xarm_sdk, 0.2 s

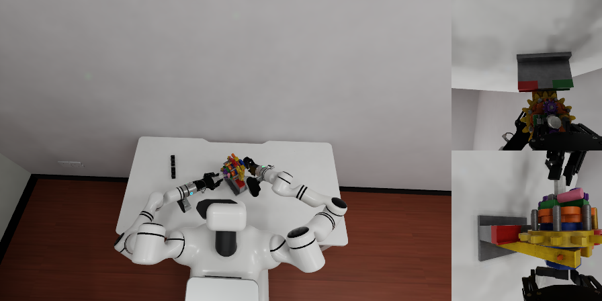R 457 -89 168, 58 38 -72, 59 41 70, 61. L 380 56 172, 52 -79 -33, 83 55 0, 31. Camera -157 -18 1373, 50 3 -87, 4 -100 -2
right.set_servo_cartesian([457.2, -88.6, 167.7, 135.8, 0.7, 124.1])
right.set_gripper_position(837)
left.set_servo_cartesian([380.5, 56.3, 172.4, 179.2, 70.7, 122.9])
left.set_gripper_position(422)

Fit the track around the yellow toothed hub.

right.set_servo_cartesian([452.3, -91.7, 171.9, 135.9, 0.5, 123.9])
right.set_gripper_position(850)
left.set_servo_cartesian([374.6, 68.2, 176.3, 179.5, 70.7, 123.4])
